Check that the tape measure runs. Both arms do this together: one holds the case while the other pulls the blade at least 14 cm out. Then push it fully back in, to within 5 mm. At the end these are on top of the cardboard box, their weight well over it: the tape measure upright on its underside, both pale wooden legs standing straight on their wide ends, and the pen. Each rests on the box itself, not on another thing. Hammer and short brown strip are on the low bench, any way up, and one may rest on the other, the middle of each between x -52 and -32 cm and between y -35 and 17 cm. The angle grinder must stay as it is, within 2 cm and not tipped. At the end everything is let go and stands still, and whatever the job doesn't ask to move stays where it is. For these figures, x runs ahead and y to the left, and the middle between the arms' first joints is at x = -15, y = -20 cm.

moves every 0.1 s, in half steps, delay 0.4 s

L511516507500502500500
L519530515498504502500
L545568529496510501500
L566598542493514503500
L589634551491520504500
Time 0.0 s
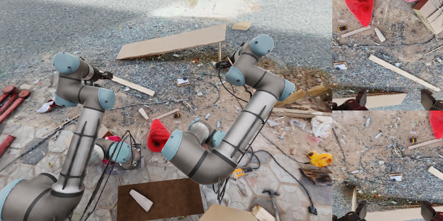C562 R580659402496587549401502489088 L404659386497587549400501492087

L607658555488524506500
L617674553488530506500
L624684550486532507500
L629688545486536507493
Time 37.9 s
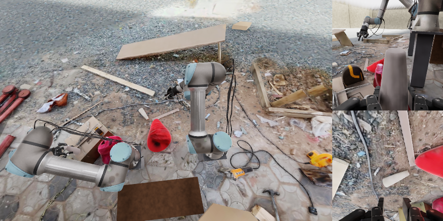C562 R490799442431572493510500400035 L306782314592531524526497404046

L498526500
L498540500503500497490
L496550501
L498548502
L498544500
L498532500500498498528
L498520500500498498528
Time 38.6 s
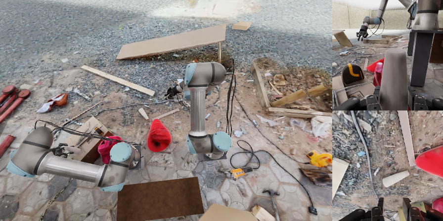C562 R490799442431572493510500400035 L306785314592530524526498403046

L498512500500498498528
L500506500500498500528
L500502500500498500522
L500500500500500500507
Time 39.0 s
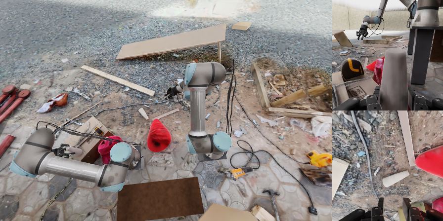C562 R490799442431572493510500400035 L306790314593529524526498403046

hold
hold
hold
hold
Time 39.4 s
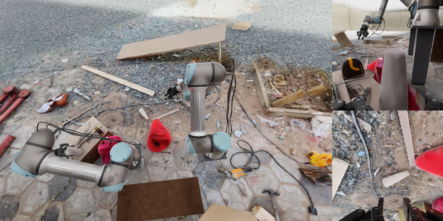C562 R490799442431572493510500400035 L306791314593528525526498404074

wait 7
R496514489500496490500 L484492496
R494528480500492482500 L469482491
R488556462503484460505 L442460483
R485576449505478442505 L421440476
R482598436512468421510 L410416474
R479612428520462404510 L404398472
R480616426526458403508 L419402476
R481612428529458406505 L435412479
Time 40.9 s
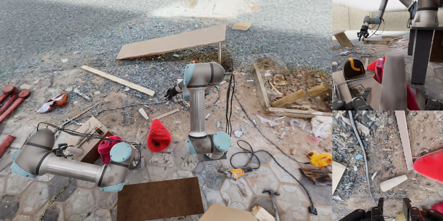C562 R489803439439578491514499401035 L301787313593528524526498403074

R483594441527466424500 L458438484
R484578451526472440500 L476462490
R489552467517482461500 L487480493
R492534480512490476500 L495492497
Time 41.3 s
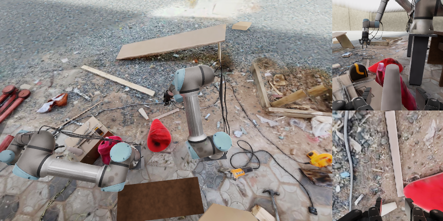C562 R486817430474596491529499404045 L290776310593528524526498403074

R496518489507494487500 L498498498
R499510494503498495500 L498500498
R498506498
hold
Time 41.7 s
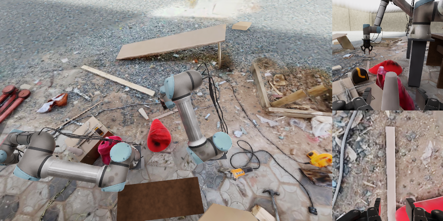C562 R485826425498600498539499408045 L287771309593528524526498403074

hold
hold
hold
hold
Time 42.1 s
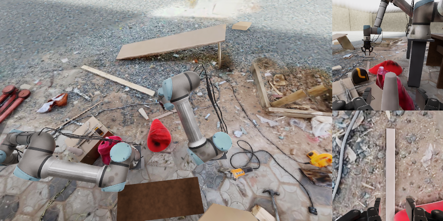C562 R484827424500600500540500409045 L287771309593528524526498404074

hold
R504514501
R506530501
R511564505
R517594508
R522620511
R524638512
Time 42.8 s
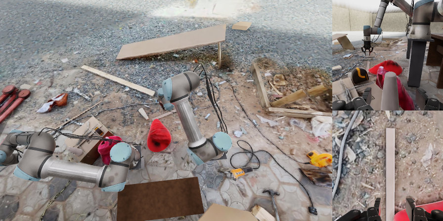C562 R484828424500600500540500408045 L287771309593528525526498404074

R524646512
R523650509
R517632506
R514614503
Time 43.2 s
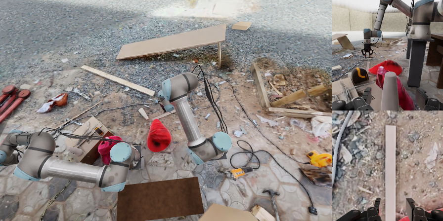C562 R486839425500600500540500408045 L287771309593528525526498404074

R508588502
R506566501
R504542501
R502526500
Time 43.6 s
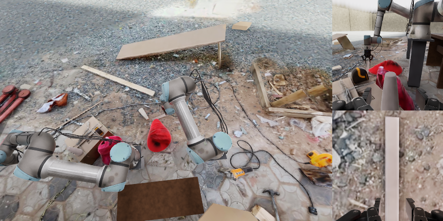C562 R488856426500600500540500408045 L287771309593528525526498404074

R502512500500500500460
R502506500500500500460
R502502500500500500460
hold
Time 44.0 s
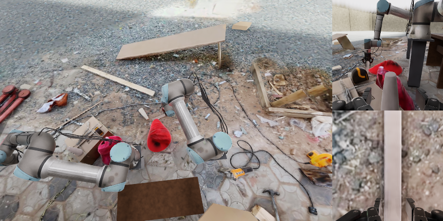C562 R489864426500600500540500408045 L287771309593528524526498404074

R502500500500500500464
R500500500500500500475
R500500500500500500475
R500500500500500500475
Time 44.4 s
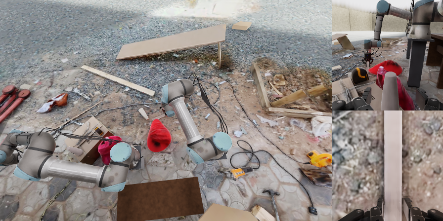C562 R489864426500600500540500408026 L287771309593528524526498404074

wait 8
R496482509
R492464519
R488424526
R484388533
R497356503
R508334473
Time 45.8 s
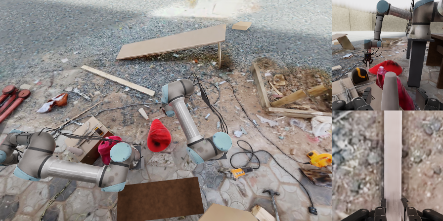C562 R489864426500600500540500408026 L287771309593528524526498404074

R520326429
R530322394
R531326363
R530328347
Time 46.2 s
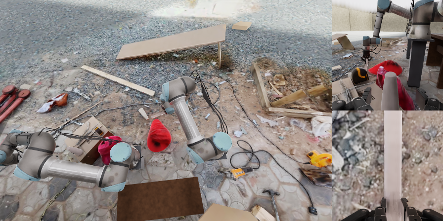C562 R488850429500600500540500408026 L287771309593528524526498404074

R527334334
R523338327
R518344322500482500490
R513348316500464500490
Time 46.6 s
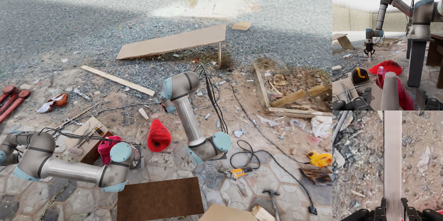C562 R491829416500600500540499408026 L287771309593528524526498404074

R506354311500440500490
R503360306500420500490
R497366303500404500490
R496370300500394500490
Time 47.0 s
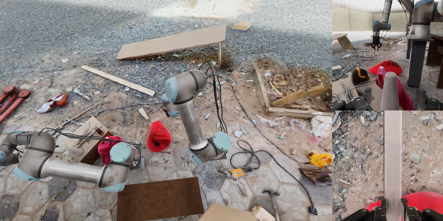C562 R494810395500600500543500410026 L287771309593528524526498404074

R495374296500386500490
R493378293500382500490
R496382292500378500490
R500384291500374500490
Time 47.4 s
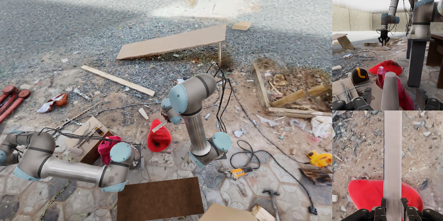C562 R494793372500600500571500429026 L287771309593528524526498404074

R512384292498374500490
R522384294498372500490
R537382297498372500490
R551382300500372500490
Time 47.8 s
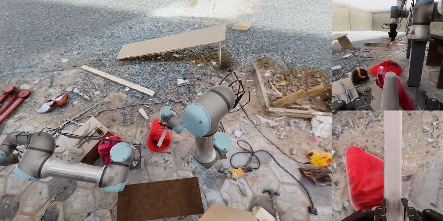C562 R492778348500600500596500472026 L287771309593528524526498404074

R554386297500370500490
R552390294500368500490
R537402289500368500490
R520410285500368500490
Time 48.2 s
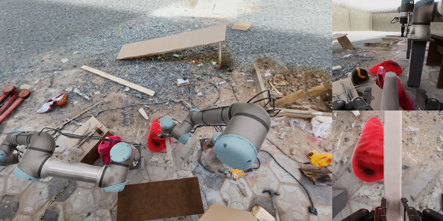C562 R495764324501600500597500524026 L287771309593528524526498404074

R494424281500374500490
R476436277500380500490
R454452276500390500490
R438466275500396500490
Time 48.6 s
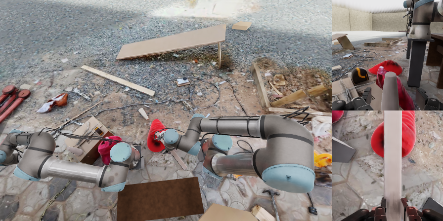C562 R500751299501600500570500571026 L287771309593528524526498404074

R427482287500410500490
R422494300500420500490
R435512344500440502490
R450528384500456502490
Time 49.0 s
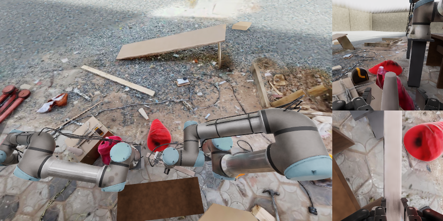C562 R496744273501600500528500596026 L287771309593528524526498404074

R469528427500474502490
R483522457500484500490
R491512477500492500490
R494506488
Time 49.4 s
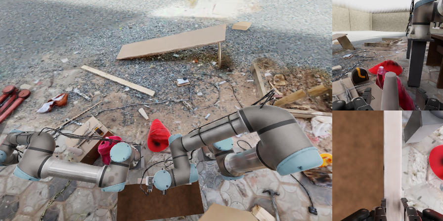C562 R487744251500600500497500600026 L287771309593528524526498404074

R497502495
hold
hold
hold
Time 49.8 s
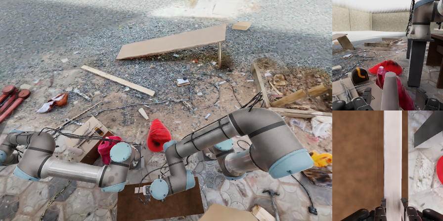C562 R485746246500600500491500600026 L287771309593528524526498404074

hold
R500514498
R500528498
R502544498
R504558499
R504554501
R504548501
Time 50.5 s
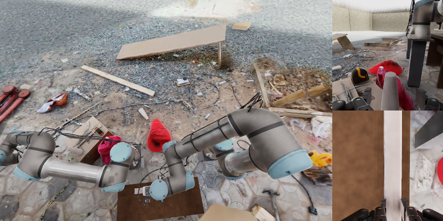C562 R484747246500600500490500600026 L287771309593528524526498404074

R504534501500500498520
R504522501500500498520
R504514501500500498520
R504508501500500500520
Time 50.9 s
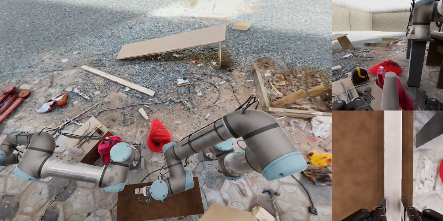C562 R484753245500600500490500600026 L287771309593528524526498404074

R504506501500500500520
R504504501500500500505
hold
hold
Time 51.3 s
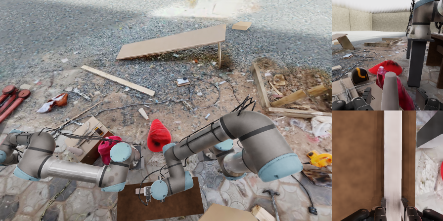C562 R485755245500600500490500600041 L287771309593528524526498404074

hold
hold
hold
hold
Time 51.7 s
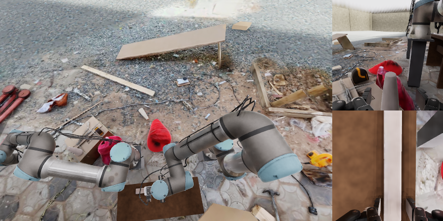C562 R485756245500600500490500599046 L287771309593528524526498404074

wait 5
R498480500
R498460500
R526430494500498500500
R554408488500494500500
R605404479500488500500
R648410470502482502500
R684422466502476502500
R705434464503470503500
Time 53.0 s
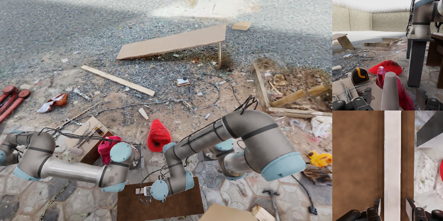C562 R486750245500600500489500599046 L287771309593528524526498404074

R717442465503464505500
R723450466503460505500
R727456467503454505500
R728462469501450504500
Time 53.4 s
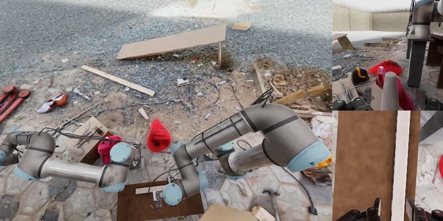C562 R504739241499600501482499598046 L287771309593528524526498404074

R730470472501444504500
R729476474501440504500
R730488478501436506500
R732498482499432506500
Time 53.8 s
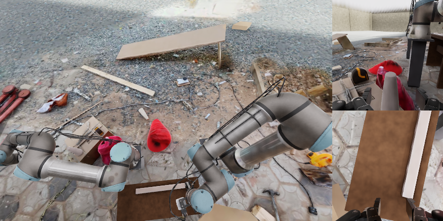C562 R531733236497600501465498594046 L287771309593528524526498404074

R731512486499430506500
R731526493497430505500
R726544498497434505500
R725560501497436505500
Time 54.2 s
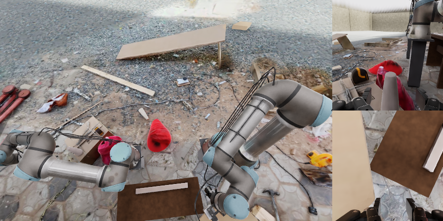C562 R558730232495600500442497582046 L287771309593528524526498404074

R718580508495444505500
R712596513495448505500
R705612517495456505500
R698624522493464505500
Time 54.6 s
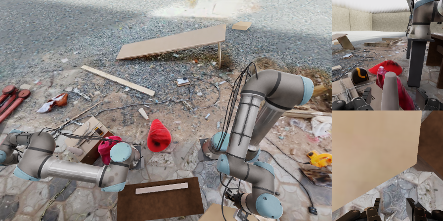C562 R586733230493600497422496562046 L287771309593528524526498404074

R691636525493470503500
R686644528493476503500
R680650528494482501500
R678654528494486501500
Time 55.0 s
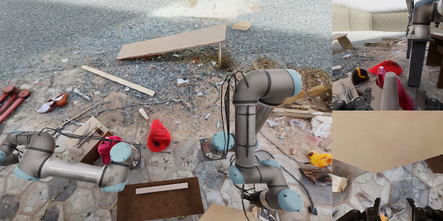C562 R611744231492599493410496544046 L287771309593528524526498404074

R676656527494488501500
R677656523492490500500
R677656523492490500500
R678654522492490500500
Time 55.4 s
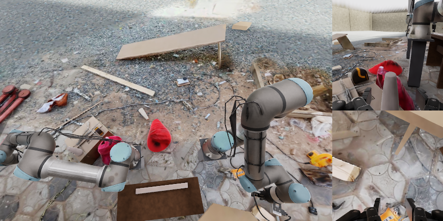C562 R634761234492599489407496536046 L287771309593528524526498404074

R680652520492490498500
R680650518494488499500
R685646515494486499500
R688642512494484499500
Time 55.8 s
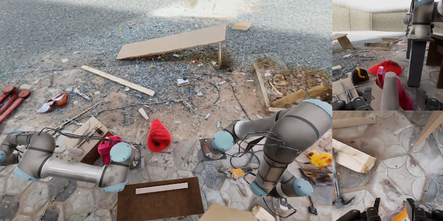C562 R655779236492599486405497531046 L287771309593528524526498404074

R683630508494484499500
R675620507497484497500
R645596504497486497500
R616576504498490500500
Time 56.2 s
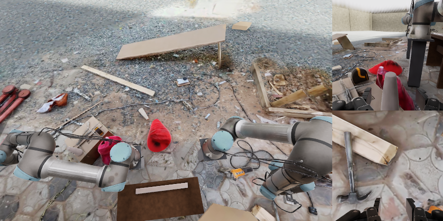C562 R677797237494598483404498527046 L287771309593528524526498404074

R577552503498492500500
R545532502
R522518501
R510510502
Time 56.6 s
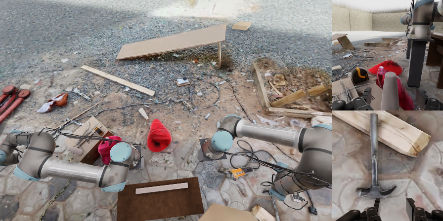C562 R697810238496598481402500520046 L287771309593528524526498404074

R504506501
R500504502
R500504500
hold
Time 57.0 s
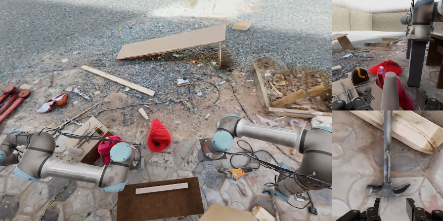C562 R703813238496598480402500518046 L287771309593528524526498404074

hold
hold
hold
hold
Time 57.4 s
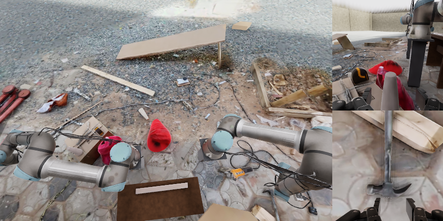C562 R703814238496598480402500518046 L287771309593528524526498404074

R498514489
R498528481
R499560461500502500500
R499586442
R499610430
R500624420502504500500
R497620432
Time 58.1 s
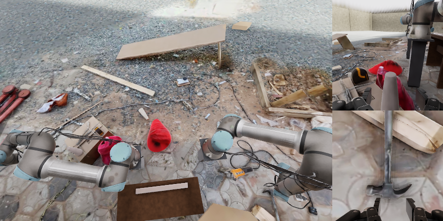C562 R703816237496598480402500518046 L287771309593528524526498404074

R496610446
R496588464
R497568477
R499544487
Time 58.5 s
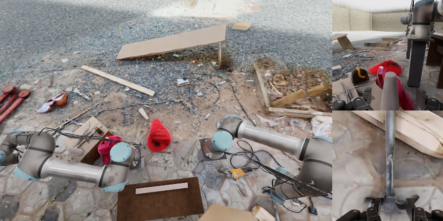C562 R703829228496598480402500519046 L287771309593528524526498404074

R499526494
R499514496500500500460
R498506498500500500460
R498502498500500500460
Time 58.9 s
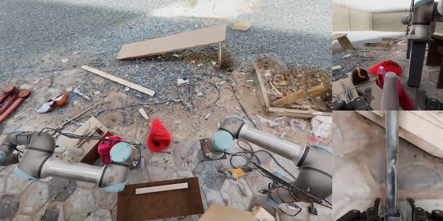C562 R702839224496598481402499520046 L287771309593528524526498404074

R500500500
R500498500500500500463
R500498500500500500477
R500498502500500500483
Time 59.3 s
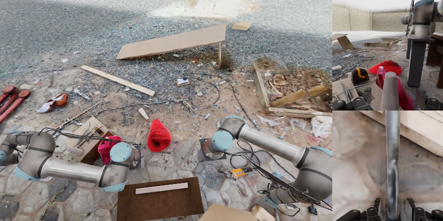C562 R702841224496598481402499520038 L287771309593528524526498404074

R500498502500500500483
R500498502500500500483
hold
hold
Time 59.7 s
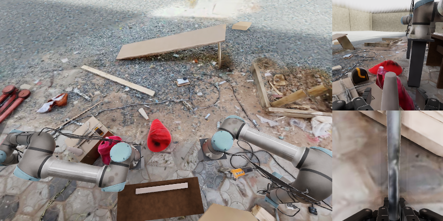C562 R702841224496598481402500520018 L287771309593528524526498404074

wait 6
R500482498
R500462498
R492420500
R483386504500502500490
R456352513502506500490
R434328518502510500490
R412314525504512501490
R399306529504512501490
R391304531506510501490
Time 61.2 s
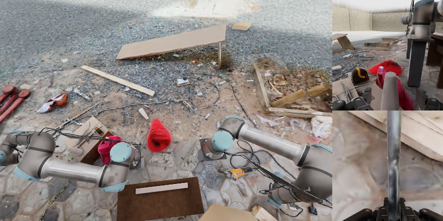C562 R701831224496598481402500520018 L287771309593528524526498404074

R386304534506508501490
R383306535506506501490
R381306535506502501490
R377308536506500501490
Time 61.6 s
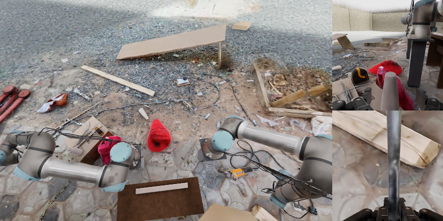C562 R691808227495598482403499525018 L287771309593528524526498404074

R375310535508496502490
R373312535508494502490
R371314537508492502490
R367316536508490500490
